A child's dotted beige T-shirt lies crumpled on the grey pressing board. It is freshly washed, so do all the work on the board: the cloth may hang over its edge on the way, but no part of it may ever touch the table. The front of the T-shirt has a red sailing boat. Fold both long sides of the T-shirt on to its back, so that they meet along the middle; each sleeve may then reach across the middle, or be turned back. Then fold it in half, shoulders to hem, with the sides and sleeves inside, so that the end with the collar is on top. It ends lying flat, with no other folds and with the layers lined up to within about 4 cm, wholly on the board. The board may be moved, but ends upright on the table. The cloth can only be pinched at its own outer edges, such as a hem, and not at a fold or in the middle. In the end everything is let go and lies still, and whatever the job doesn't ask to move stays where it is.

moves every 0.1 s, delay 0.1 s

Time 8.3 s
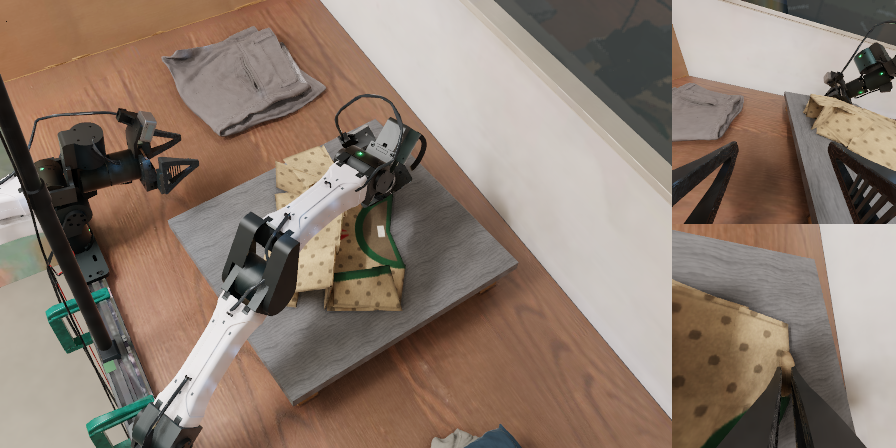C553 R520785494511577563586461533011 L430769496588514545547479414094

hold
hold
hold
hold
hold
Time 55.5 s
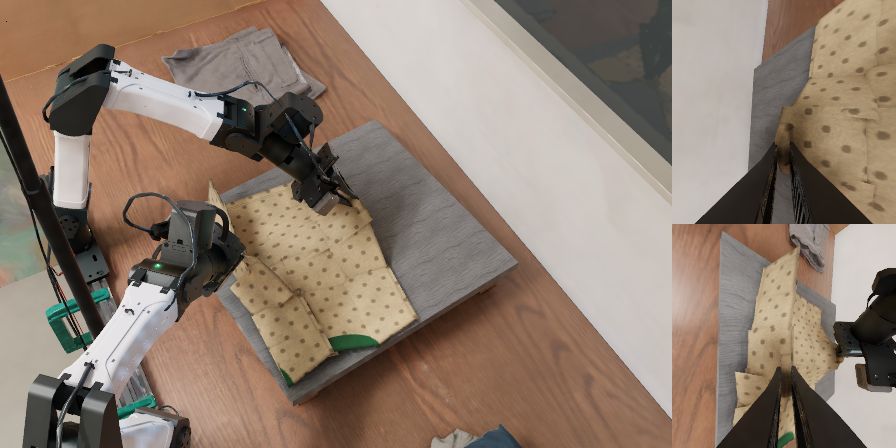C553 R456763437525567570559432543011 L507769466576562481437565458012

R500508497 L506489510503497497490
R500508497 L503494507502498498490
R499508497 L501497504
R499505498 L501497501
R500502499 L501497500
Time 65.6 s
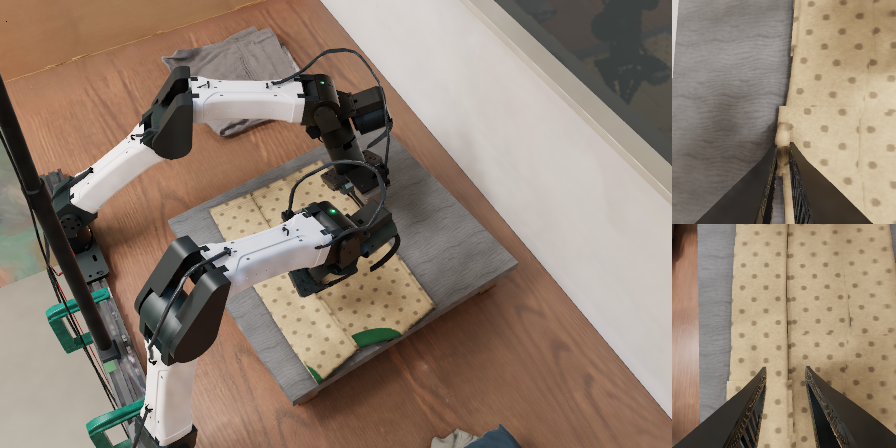C553 R487777434475587542587501550039 L514786473535586464416511447012

R492521505
R487528503498501503500
R487524500497501504500
R489517497496502504500
R492511497497502504500
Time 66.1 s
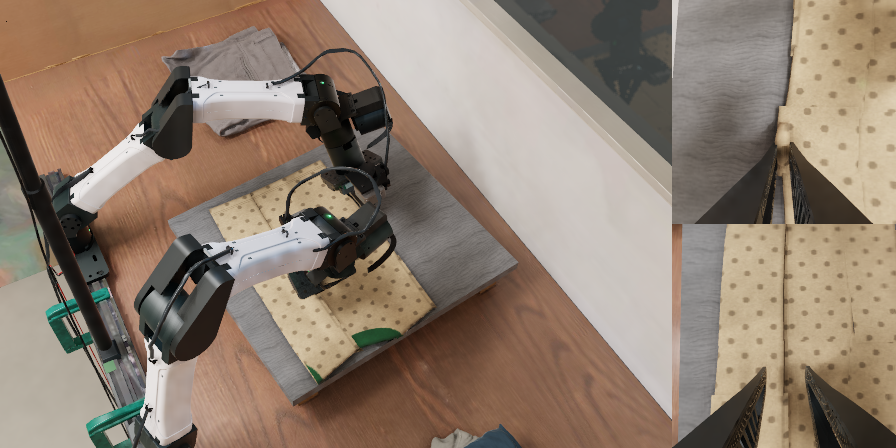C553 R486781436477587544586498551039 L514786473535586464416511447012

R493510497497502503500
R493510497497502503500
R493510497497502503500
R494508497498501502500
R497505498
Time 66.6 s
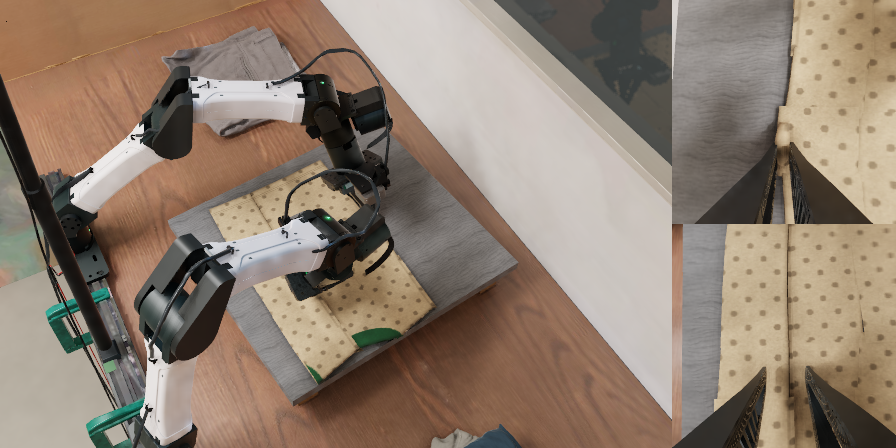C553 R485783435475587543587500550039 L514786473535586464416511447012

R499503499
hold
hold
R500501499500500500460
R500501499500500500460
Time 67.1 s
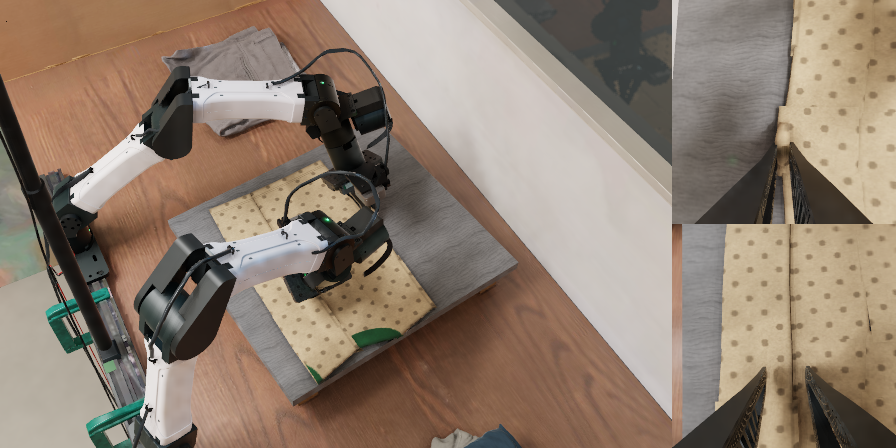C553 R485784435475587543587501549015 L514786473535586464416511447012

R500500500500500500485
R501499500500500500490
R501499500500500500490
R501499500500500500490
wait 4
R499485499505500491490
R497470498510500482490
R489457493514500475490
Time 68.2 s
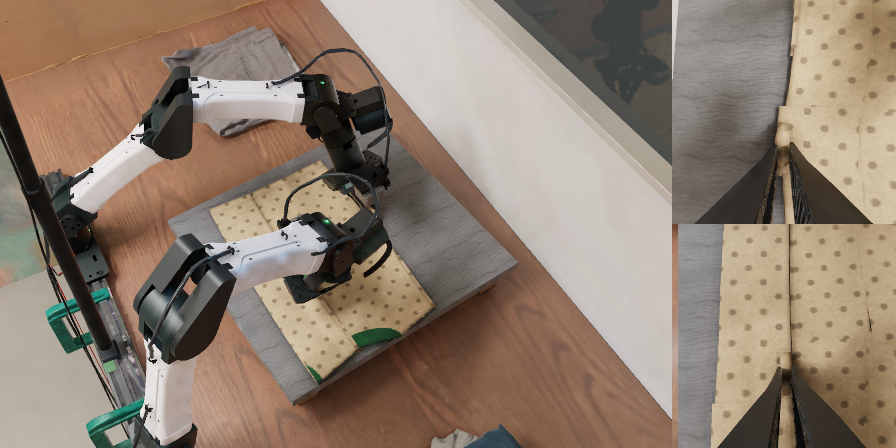C553 R485783435480587545587495549011 L514786473535586464416511447012

R483449490515500473490
R476457485514501473490
R473468481513502475490
R468480477512503476490
R467486476512503476490
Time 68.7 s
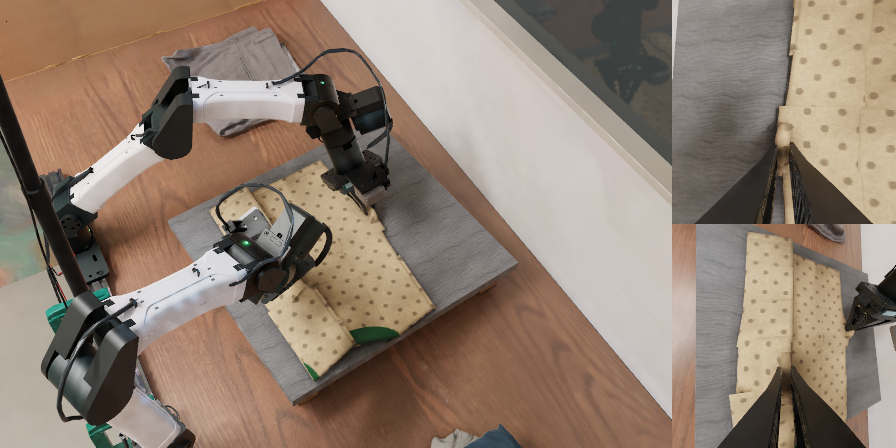C553 R474766431510576565575452545011 L514786473535586464416511447012

R468494475512504476490
R471500475511505477490
R486503482507506485490
R500502489503507492490
R508499495501507497490
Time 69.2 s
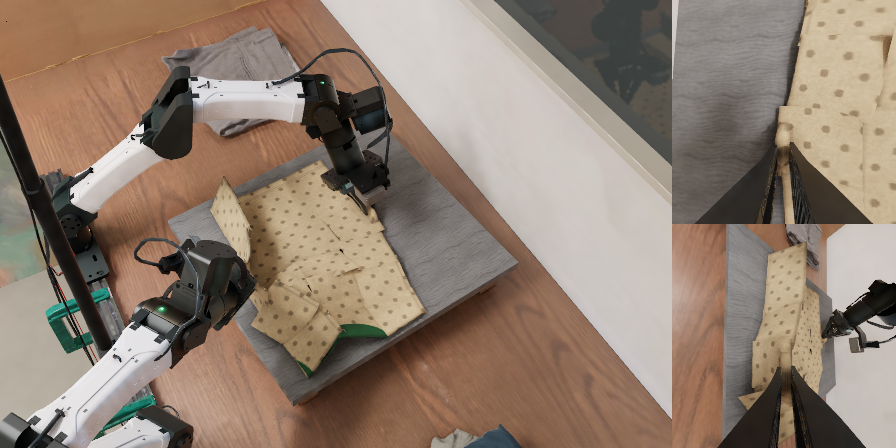C553 R462764424527560575559428536011 L514786473535586464416511447012

R505502496500504498490
R503501497500503499490
R502501497
R501501498
hold
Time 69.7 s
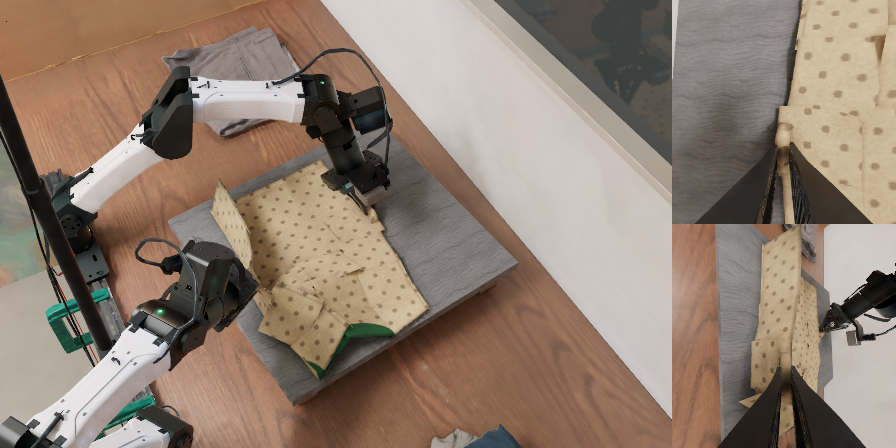C553 R463765423530561573560428535011 L514786473535586464416511447012

hold
hold
hold
hold
hold
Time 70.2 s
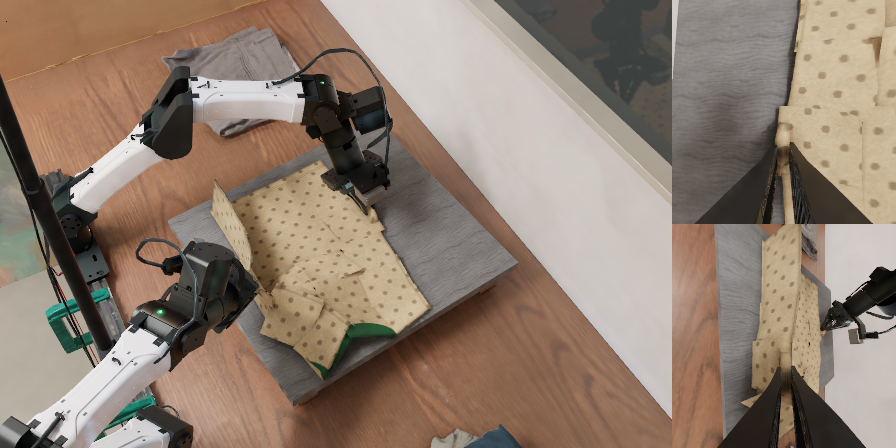C553 R463765423530561573560428535011 L514786473535586464416511447012

hold
hold
hold
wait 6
R500493500502500498490
R500486500503500496490
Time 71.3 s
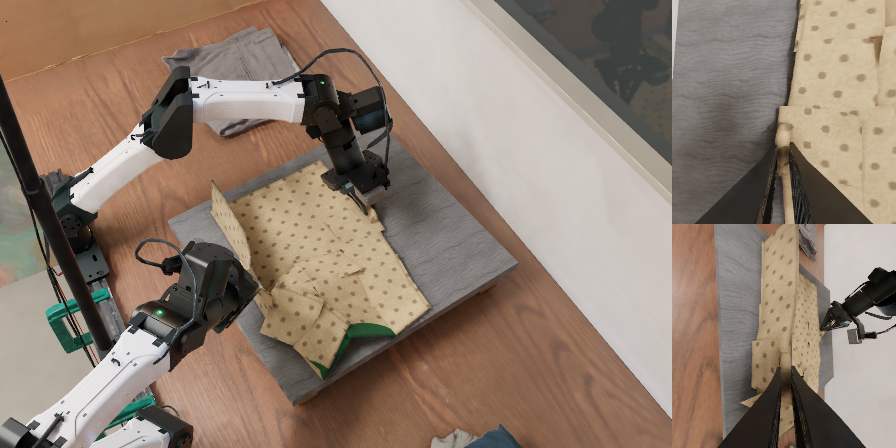C553 R463765423530561573560428535011 L514786473535586464416511447012

R500480500503500494490
R501476500503500493490
R503472501504501492490
R504466502505501491490
R506462503505500491490
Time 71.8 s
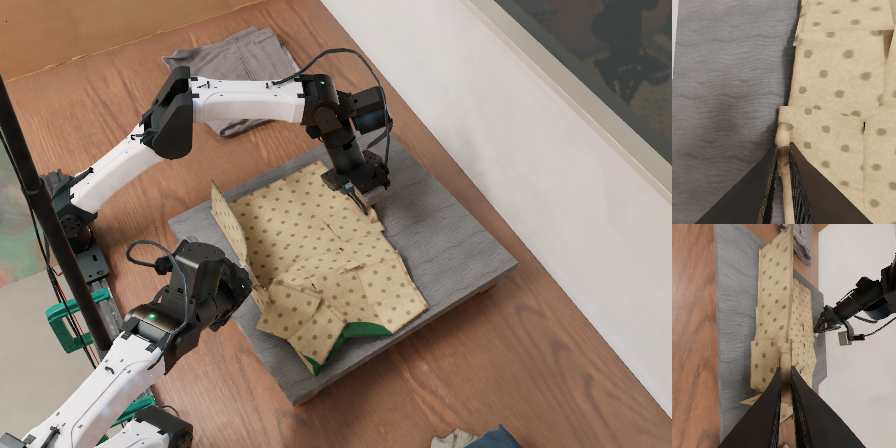C553 R462760423533556576556424533011 L514786473535586464416511447012

R507462503505500491490
R507462503505500491490
R507463502504501491490
R508463502504501491490
R508462502504501491490
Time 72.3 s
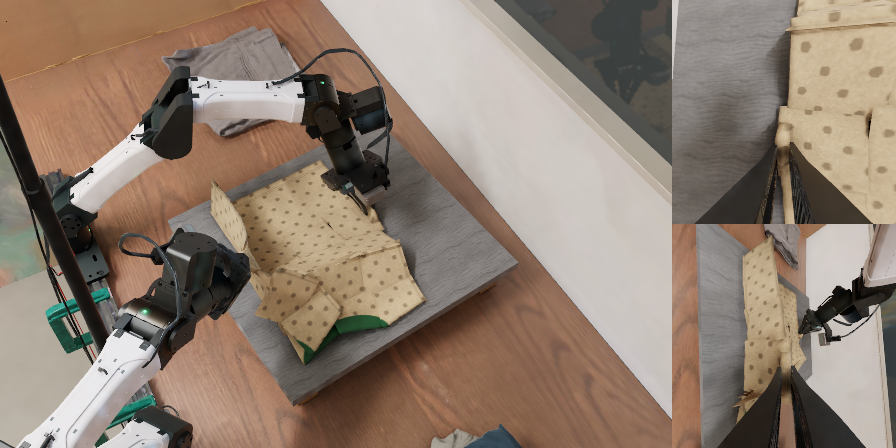C553 R463751424537550578550419529011 L514786473535586464416511447012

R506470502503500493490
R505477501502500494490
R504483500502500495490
R504484500502500496490
R504485500501501497490
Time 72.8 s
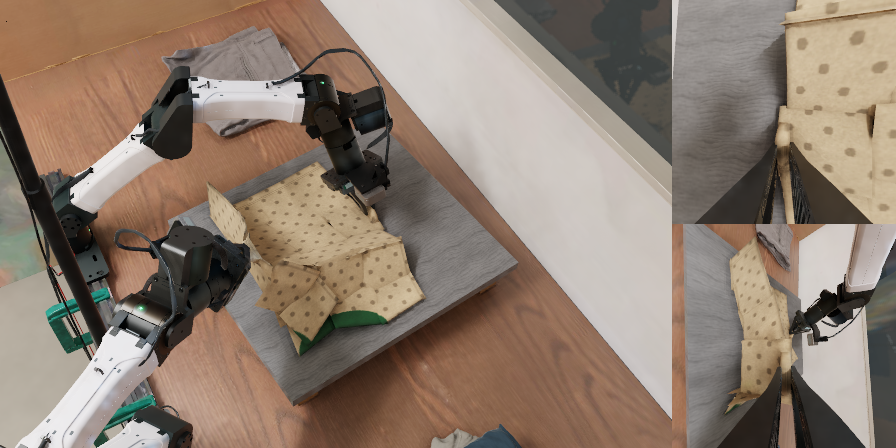C553 R464747424538548579547416528011 L514786473535586464416511447012

R503486501501500497490
R503487501502500497490
R502492500
R502496500
R502496500
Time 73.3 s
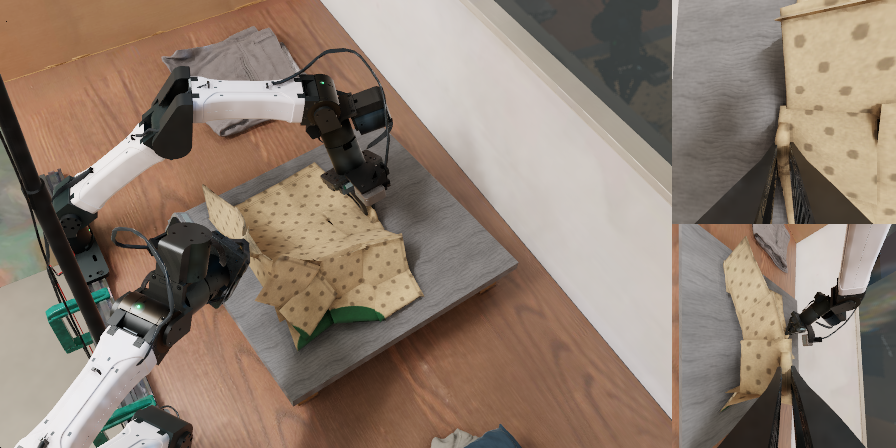C553 R464744424539546580545415527011 L514786473535586464416511447012

R502497500
R501498500
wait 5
R499512499498500503490
R499524498497500506490
R498535497495501508490
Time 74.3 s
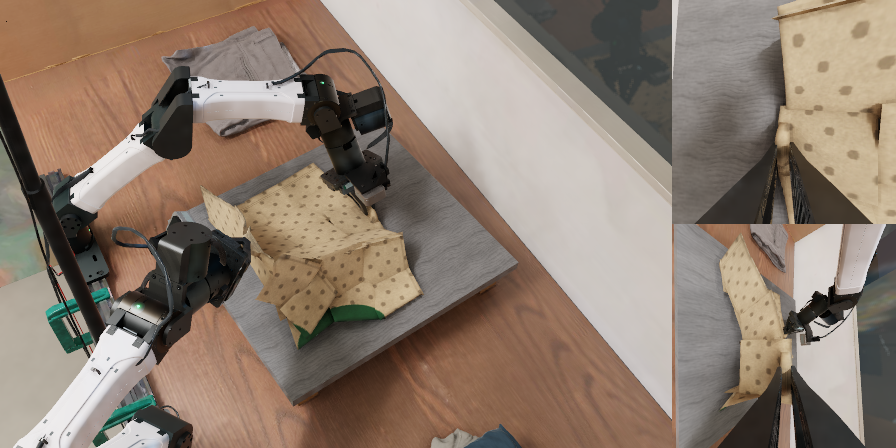C553 R465743424540545580544414526011 L514786473535586464416511447012

R497547497493500511490
R496553497492500513490
R496553498493499513490
R495555498492499514490
R495556497492499514490
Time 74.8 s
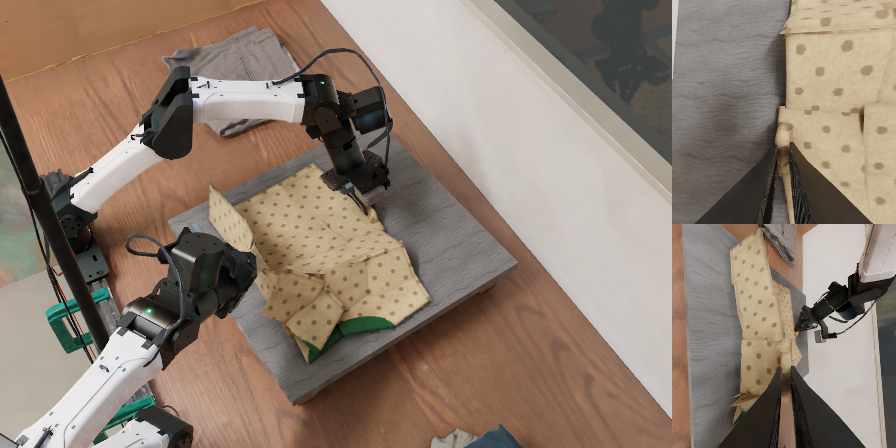C553 R466755424537552577552420529011 L514786473535586464416511447012

R494543497494499512490
R493532496495499509490
R493524496496499507490
R494523496496499506490
R494523496496499506490
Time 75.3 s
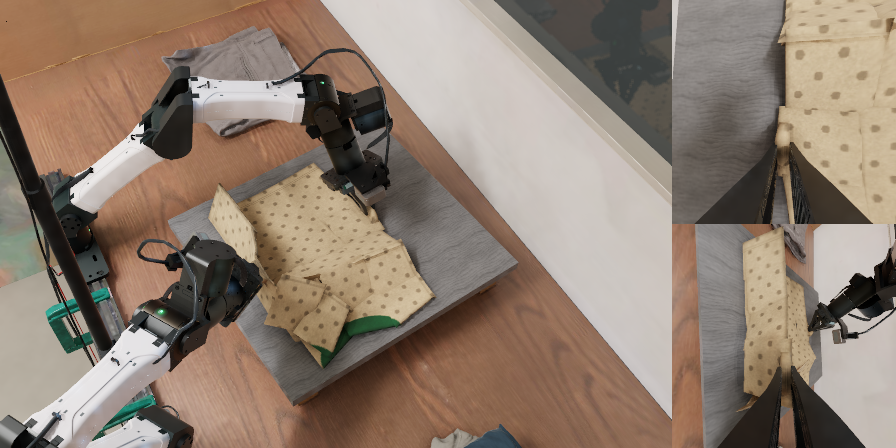C553 R466760424534556576556423532011 L514786473535586464416511447012

R494523496496499506490
R495518496497500505490
R497510498498500503490
R498505499
R499503499
